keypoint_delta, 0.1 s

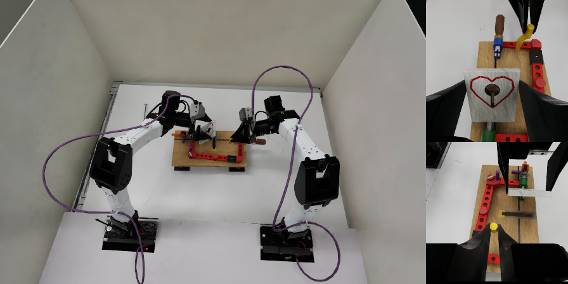R 79 789 436, -95 29 -6, -6 1 100, 11. L -12 813 496, 97 26 -2, -2 2 -100, 76. Camera 984, 0 88 47, 100 0 0

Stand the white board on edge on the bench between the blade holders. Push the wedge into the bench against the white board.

R500500500499500511501500489 L513490501499501517498502482
